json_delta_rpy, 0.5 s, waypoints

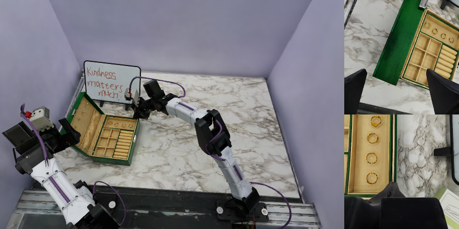R 396 177 77, 5 83 -55, 100 -6 0, 0. L 195 390 204, 81 8 -58, 29 -91 28, 87. Camera -159 -5 900, 57 0 -82, 4 -100 3

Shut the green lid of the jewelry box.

{"right": {"position": {"x": -1.4, "y": -3.7, "z": -8.7}, "rotation": {"roll": -1.3, "pitch": 0.7, "yaw": -0.6}}, "left": {"position": {"x": 5.5, "y": 12.5, "z": 2.7}, "rotation": {"roll": 1.6, "pitch": -0.3, "yaw": 3.0}, "grip": 0.54}}
